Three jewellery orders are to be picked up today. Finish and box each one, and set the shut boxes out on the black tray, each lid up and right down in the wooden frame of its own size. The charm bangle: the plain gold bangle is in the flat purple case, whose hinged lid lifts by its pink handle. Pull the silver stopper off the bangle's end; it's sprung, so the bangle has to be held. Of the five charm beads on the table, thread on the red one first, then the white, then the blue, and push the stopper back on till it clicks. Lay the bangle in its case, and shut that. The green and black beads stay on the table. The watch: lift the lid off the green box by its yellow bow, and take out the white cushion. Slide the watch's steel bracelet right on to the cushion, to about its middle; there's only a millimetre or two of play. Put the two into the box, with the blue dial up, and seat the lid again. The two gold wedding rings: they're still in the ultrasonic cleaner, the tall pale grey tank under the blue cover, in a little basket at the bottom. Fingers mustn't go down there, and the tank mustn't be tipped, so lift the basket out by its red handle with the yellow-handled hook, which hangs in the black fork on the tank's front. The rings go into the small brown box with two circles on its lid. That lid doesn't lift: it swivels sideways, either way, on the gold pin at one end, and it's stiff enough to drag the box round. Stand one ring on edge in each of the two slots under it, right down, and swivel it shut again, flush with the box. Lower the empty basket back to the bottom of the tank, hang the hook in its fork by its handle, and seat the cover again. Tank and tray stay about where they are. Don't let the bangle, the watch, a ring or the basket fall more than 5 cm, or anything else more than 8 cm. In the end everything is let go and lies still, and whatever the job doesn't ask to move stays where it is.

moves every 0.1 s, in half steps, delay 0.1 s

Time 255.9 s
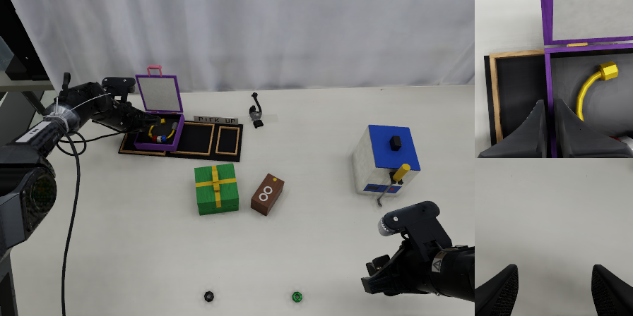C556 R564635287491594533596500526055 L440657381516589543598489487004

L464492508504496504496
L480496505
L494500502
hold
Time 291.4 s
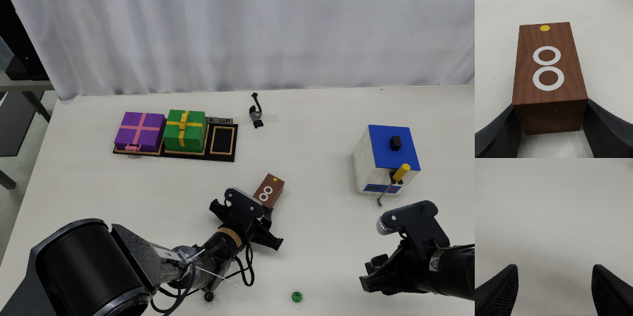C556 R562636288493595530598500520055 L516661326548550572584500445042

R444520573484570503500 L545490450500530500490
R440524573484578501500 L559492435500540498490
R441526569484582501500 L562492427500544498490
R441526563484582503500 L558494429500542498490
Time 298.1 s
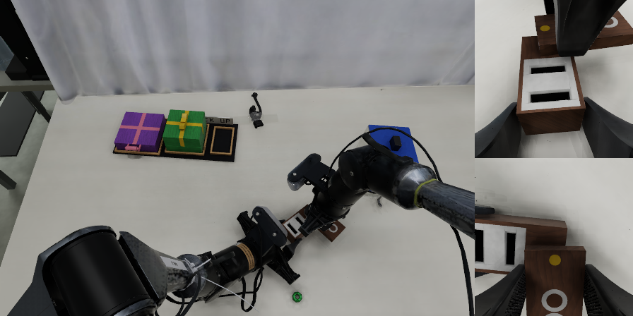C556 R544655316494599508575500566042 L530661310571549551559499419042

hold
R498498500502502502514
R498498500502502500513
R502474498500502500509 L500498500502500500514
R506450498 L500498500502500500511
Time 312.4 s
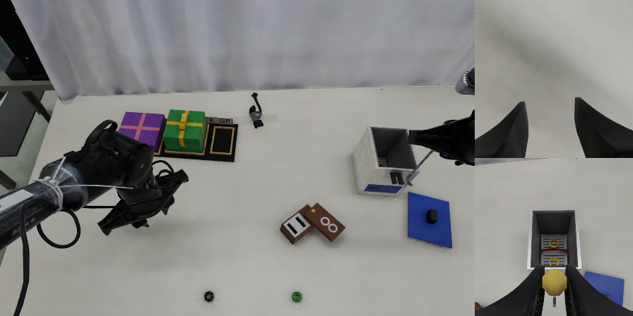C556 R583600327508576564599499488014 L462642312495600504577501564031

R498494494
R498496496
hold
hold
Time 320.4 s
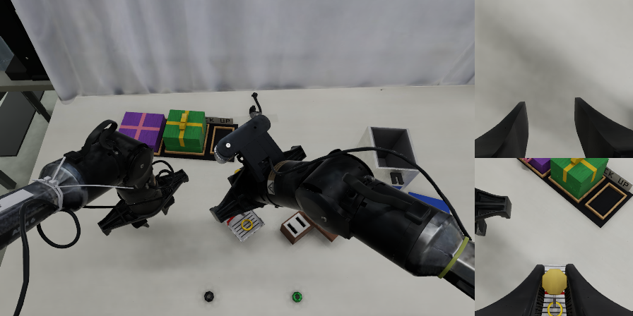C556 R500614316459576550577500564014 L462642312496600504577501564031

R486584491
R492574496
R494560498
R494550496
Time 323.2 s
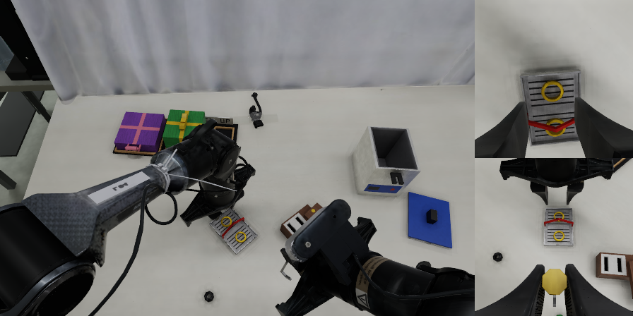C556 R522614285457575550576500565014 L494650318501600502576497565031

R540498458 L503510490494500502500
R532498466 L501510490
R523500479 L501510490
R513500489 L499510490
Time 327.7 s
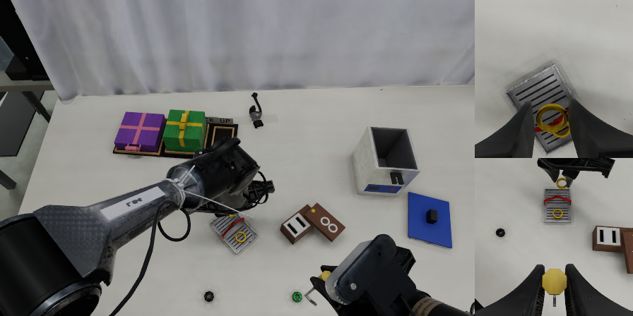C556 R529613277457575550576500565014 L499648319497598518598499521022

L551472513544590498490
L555476511546590492490
L559480509549586483490
L562480505551584479490
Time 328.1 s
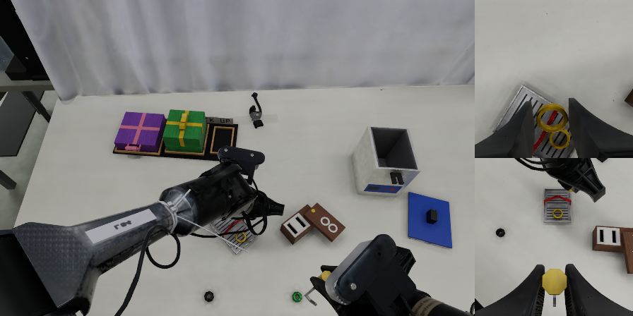C556 R529613277457575550576500565014 L506648320515592537594498466022

L580478498560580467490
L594478493568578454490
L598474489563562449490
L594468489561546447490
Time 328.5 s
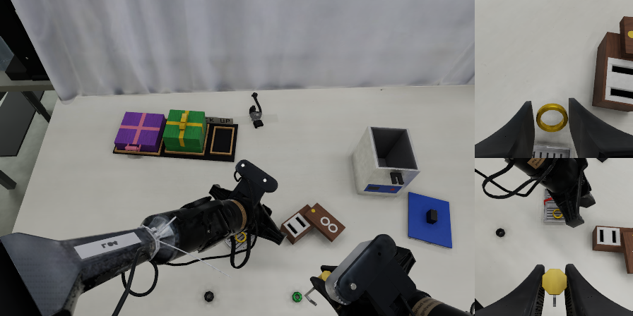C556 R529613277457575550576500565014 L519648318552571548570497428022

L574476494544524456490
L562484491532512464490
L560488489528506465490
L561492487530504462490
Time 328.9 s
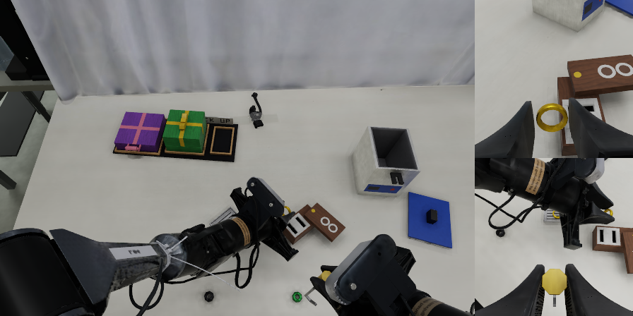C556 R529613277457575550576500565014 L528647316569549553561498421022

L548504490525502471490
L532514492517502481490
L516510499509500490490
L508500502506500494490
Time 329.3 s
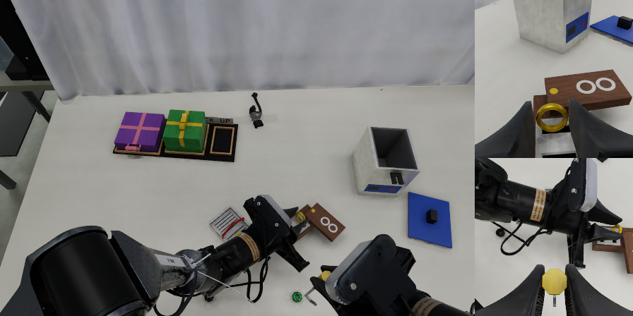C556 R529613277457575550576500565014 L535650314576533556560499420022

L508492504
L506490504
L506492504
L506490504
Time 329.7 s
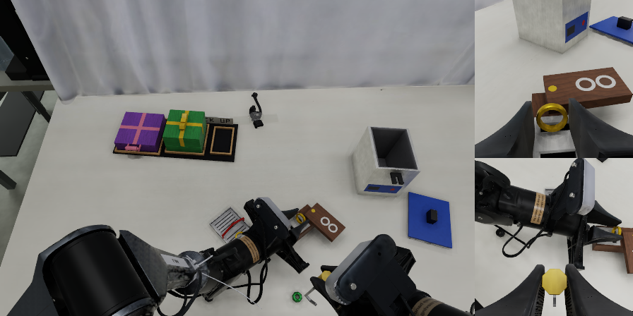C556 R529613277457575550576500565014 L535650314576532556559499420022

L506492504
L506492504
L504494502
L502496502
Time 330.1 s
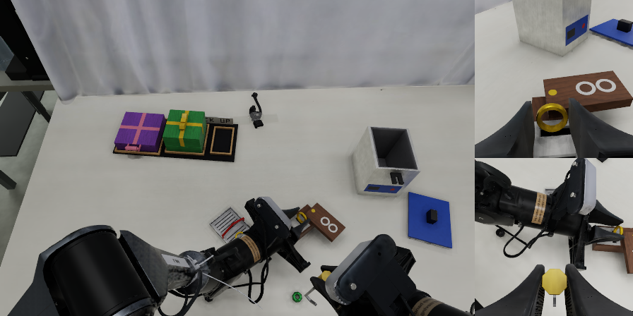C556 R529613277457575550576500565014 L535650315577531556560499420022

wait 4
L502504498
L504506496
L504516498
L502522498
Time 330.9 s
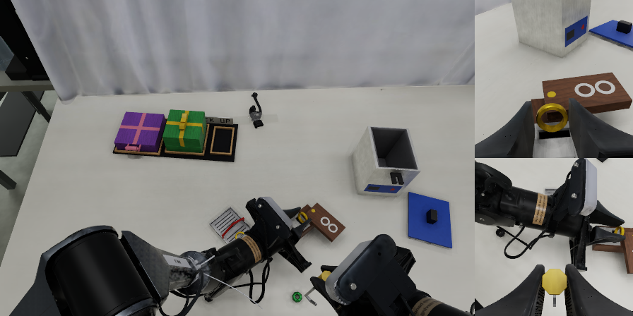C556 R529613277457575550576500565014 L536650314577530557560499420022

L500518500
L500510500
hold
hold
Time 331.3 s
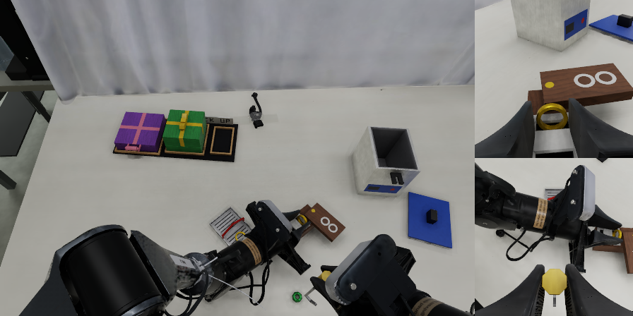C556 R529613277457575550576500565014 L536653314577531556560499420022

hold
L500500500500500500514
L500500500500500500509
L500500500500500500506
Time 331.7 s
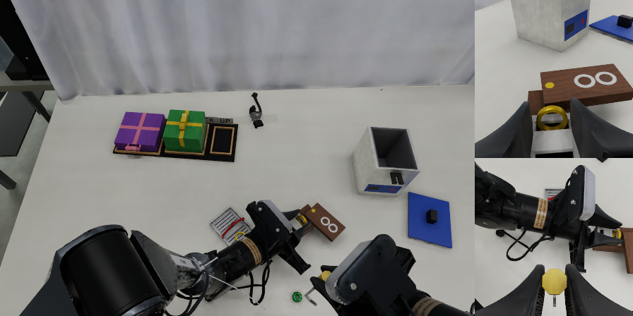C556 R529613277457575550576500565014 L536652314577530557560499420028

hold
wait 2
L492486496
L486470493
L466464492483498517500
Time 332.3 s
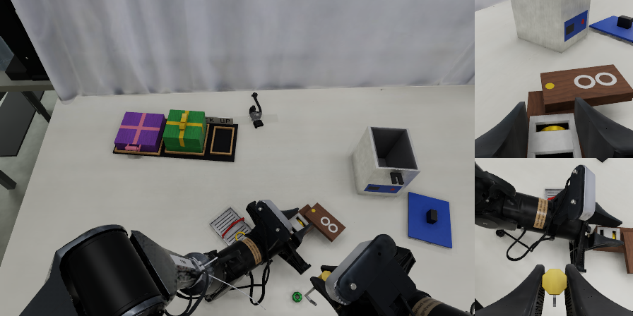C556 R529613277457575550576500565014 L536651314577530557560499420031

L450466495466498532500
L436488495448490547500
L424510498437482553500
L428518494435466551500
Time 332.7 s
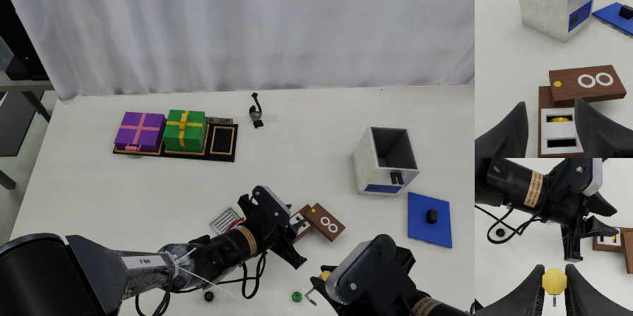C556 R529613277457575550576500565014 L530646313569551551562495422031

L430514494436454549500
L434510493442440543500
L436506493444428535500
L439504491451422531500
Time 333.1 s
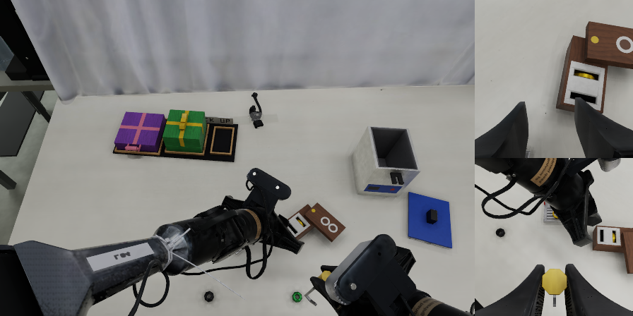C556 R529613277457575550576500565014 L520648313541581542582488443031

L443506487453418526500
L443514485455414520500
L441516483455412516500
L443516485456410510500
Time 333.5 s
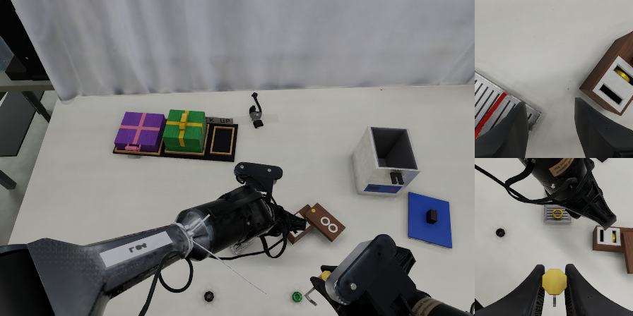C556 R529613277457575550576500565014 L514648312514593533598490486031

L443516485458410506500
L445518489458410502500
L449518489458410498500
L459514490466428500500
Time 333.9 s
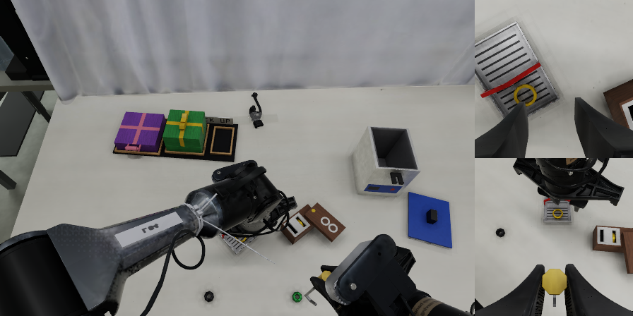C556 R529613277457575550576500565014 L508650311502599513591492540031

L466510492474446501500
L474506493480462503500
L478504493484470503500
L480502493488480503500
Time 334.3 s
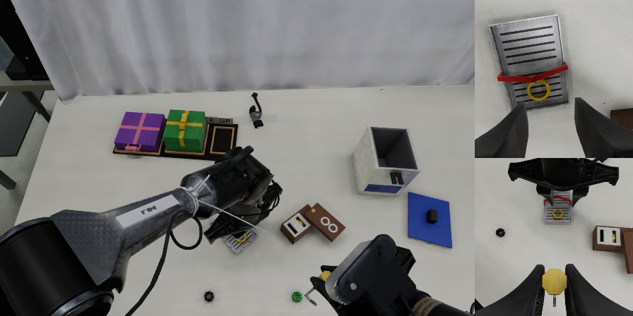C556 R529613277457575550576500565014 L505651310502600504579496561031

L482502493492488504500
L484502495494494504500
L484502495494496506500
L484502495494496506500
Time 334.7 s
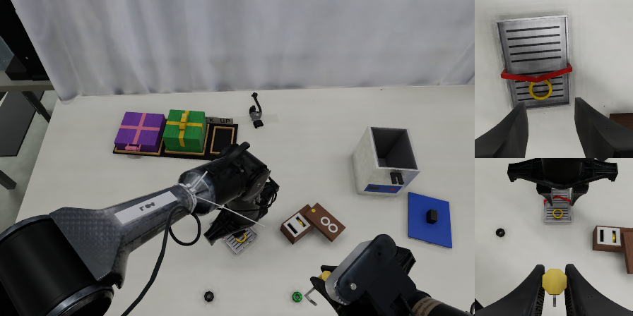C556 R529613277457575550576500565014 L505651310503600502576497565031

L484502495494496506500
L488502495496496504500
L492500496
L496500498
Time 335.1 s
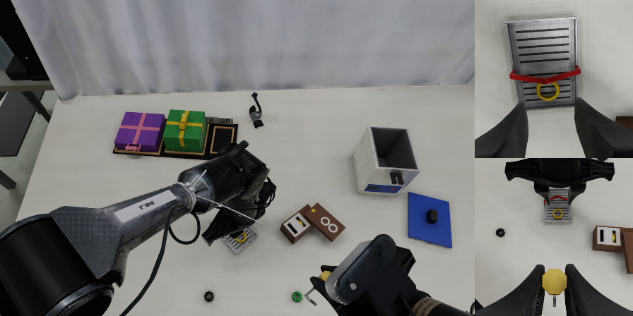C556 R529613277457575550576500565014 L503651310501600500575500566031

hold
hold
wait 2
L500520500
L500538502
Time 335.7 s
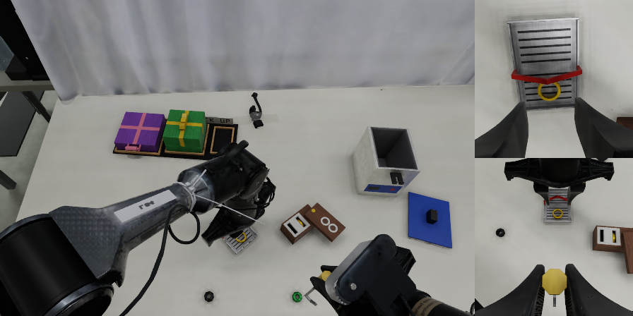C556 R529613277457575550576500565014 L503652309500600499575500566031

L502554504
L504558506502502498500
L506550506
L506540506
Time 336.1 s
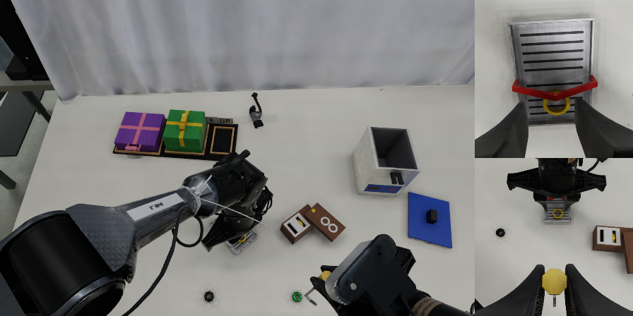C556 R529613277457575550576500565014 L502659309499600498575502566031

L506524506
L506514504
L506506504
L506504504
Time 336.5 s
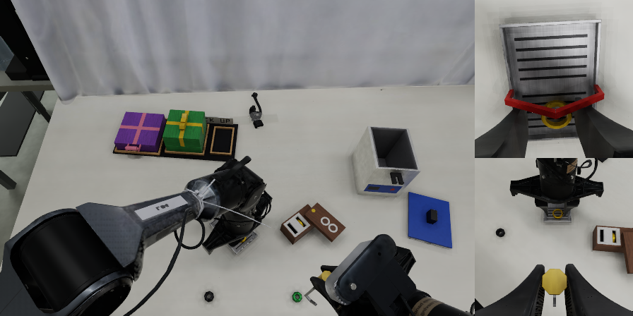C556 R529613277457575550576500565014 L502662309499600499575502566031

L506504504
L506504502
L504504502
L504502502
hold
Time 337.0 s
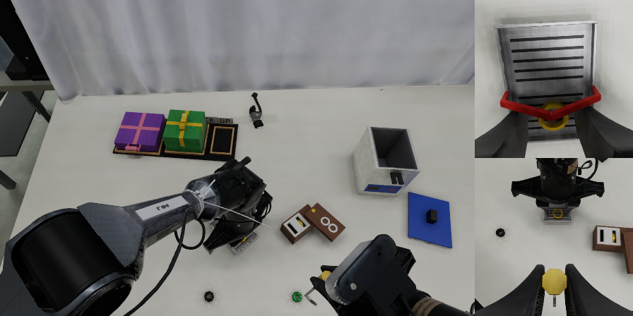C556 R529613277457575550576500565014 L503663309500600499575501566031

L502502498500500500481
L500500500500500500481
L500500500500500500489
L500500500500500500490
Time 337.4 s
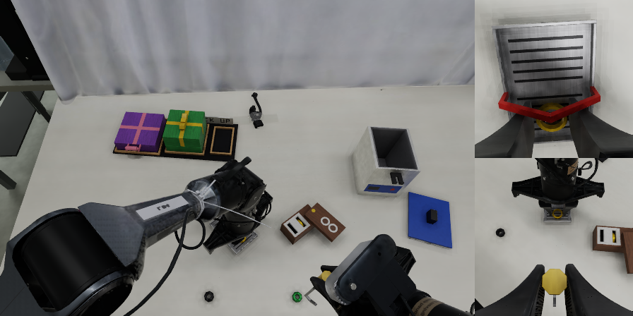C556 R529613277457575550576500565014 L503663309500600499575501566023

L500500500500500500490
L500500500500500500490
L498476498
L496452498
L500430498506514502490
L506412498510526503490
L514428503520552507490
L520448505529574513490
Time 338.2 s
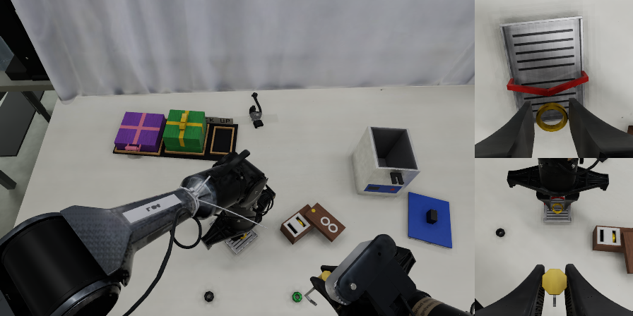C556 R529613277457575550576500565014 L503655309500600502580499560023

L524466507535588514490
L526472509537592512490
L533476512538594508490
L537476516540594502490
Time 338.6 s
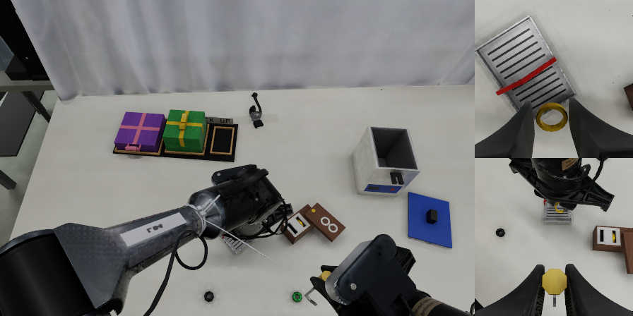C556 R529613277457575550576500565014 L507651309498598519599500512023

L539478520542594496490
L537478524544592490490
L539476522547588482490
L543474518549586475490
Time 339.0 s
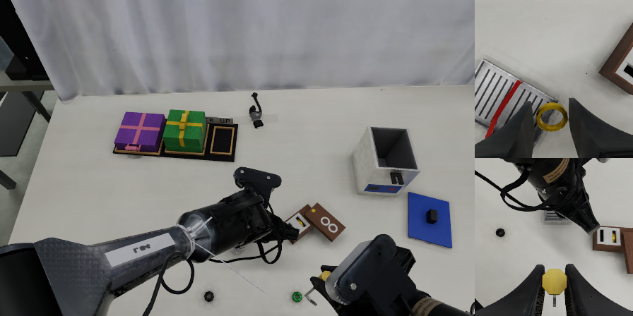C556 R529613277457575550576500565014 L511651310513593533595498468023

L555476511558584463490
L564476507564582451490
L568474505561560445490
L564466507559542445490
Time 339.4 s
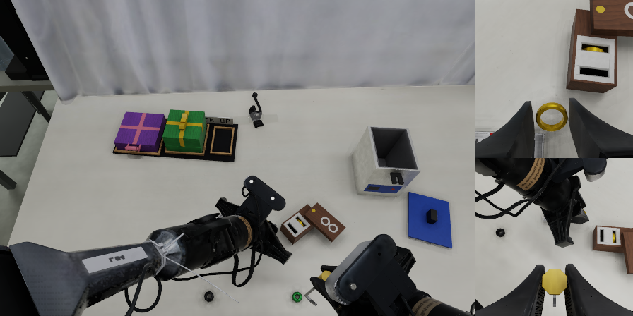C556 R529613277457575550576500565014 L519651311548576543569496428023

L562466507557516439490
L564468499553502435490
L548486496539496450490
L532500492526496469490
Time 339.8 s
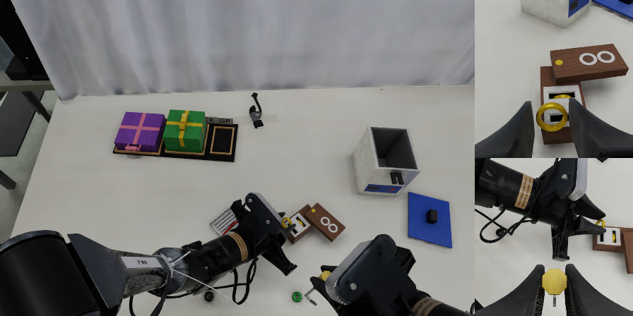C556 R529613277457575550576500565014 L529649311573543553560498420023

L514502497513498485490
L506498500506500492490
L504492500504500496490
L504492500
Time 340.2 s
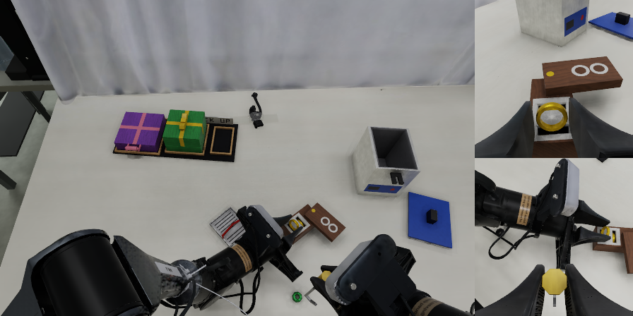C556 R529613277457575550576500565014 L531650311575532557561499421023

L504492500
L504492498
L504494498
L502496498
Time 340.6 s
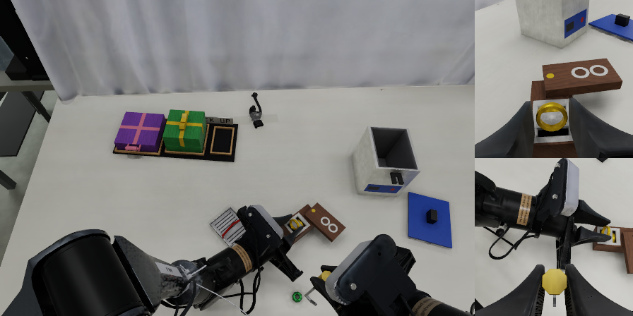C556 R529613277457575550576500565014 L531650311576531557561499420023

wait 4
L500502500
L500506500
L500516500
L500524500
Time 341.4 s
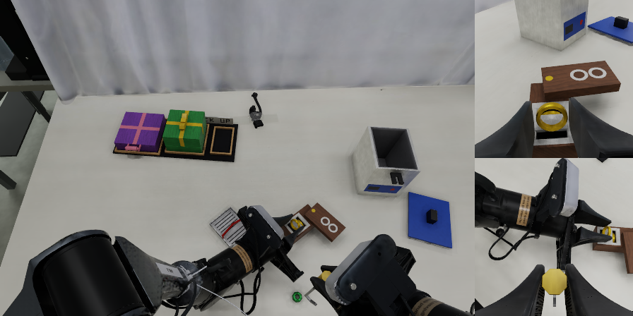C556 R529613277457575550576500565014 L531650311576531557561499420022

L500518500
L502508502
hold
hold
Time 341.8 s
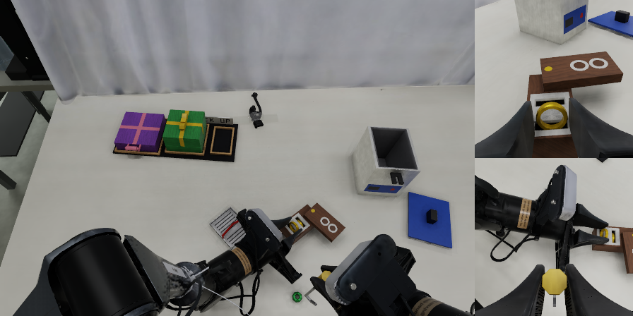C556 R529613277457575550576500565014 L531653310576531557561499420022

hold
L502500502500500498514
L502500502500500498509
L502500502500500498505
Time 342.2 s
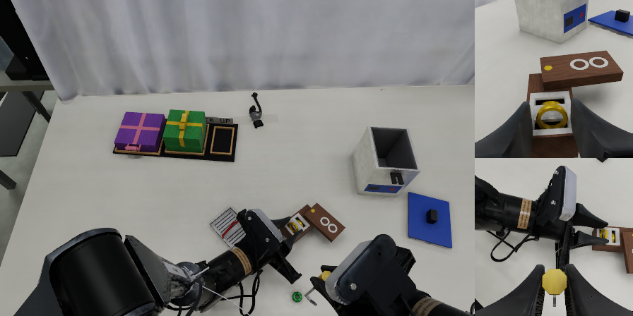C556 R529613277457575550576500565014 L531653310576531557561499420032

hold
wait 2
L494482496
L486466491
L445462479491492512500
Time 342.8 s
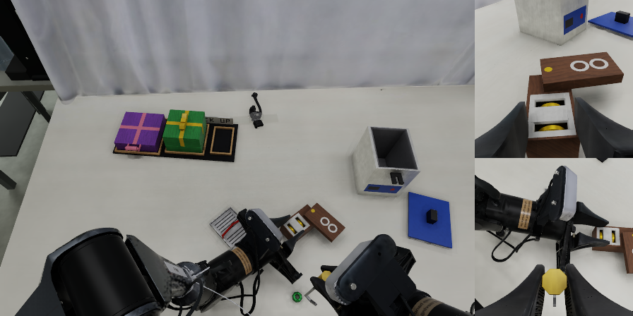C556 R529613277457575550576500565014 L531652310576530558561499420032

L404468467479486525500
R476504531 L365492453466478540514
R453508560 L343510444458474548514
R423506594 L331520439455476552518
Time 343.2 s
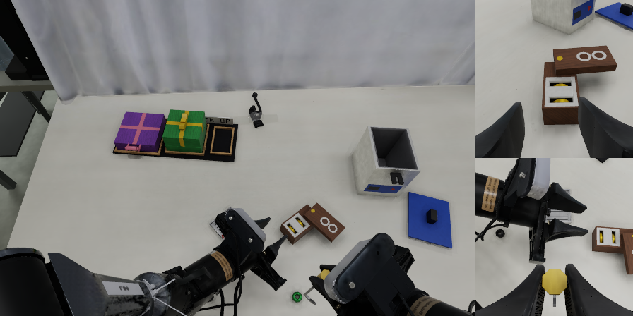C556 R528614278458576550576500565014 L517645305567545559566499425041

R406504613 L326524435451478555511
R413504609 L310528426447490555506
R425500598 L295532416441500555500
R455498562 L338528426452506543500
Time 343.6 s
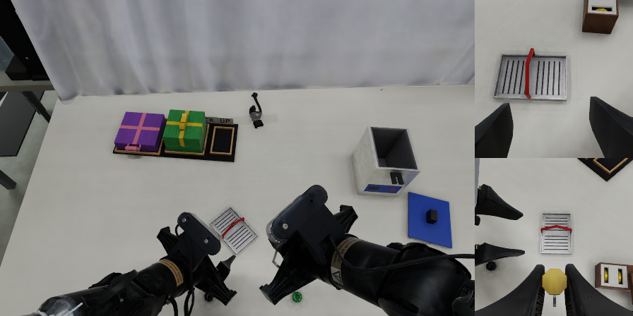C556 R515617294458577549576499565014 L489646296544574551575502434054

R476496533 L391522436463512528500
R491496514 L448512455477510511500
R495494510 L477506473488506505500
R495494510 L491504482494502502500
